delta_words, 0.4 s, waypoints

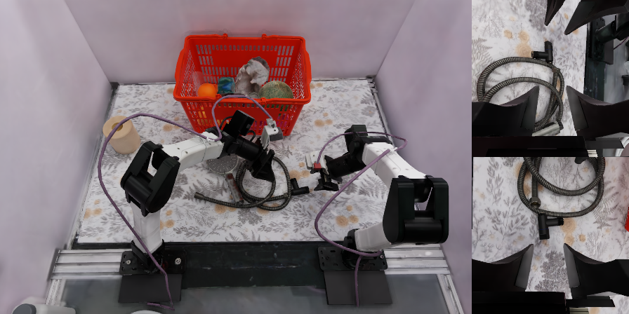R 236 864 425, -72 70 3, -8 -12 99, 54. L 90 839 441, 83 53 -16, 12 -46 -88, 51. Camera 947, -2 86 51, 100 3 0

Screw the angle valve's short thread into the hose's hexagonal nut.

R left 6 down 12 near 9 tipaway 2 ccw 5 tipleft 8 close 6 L right 19 down 20 near 14 tipaway 1 cw 5 tipright 3 close 1
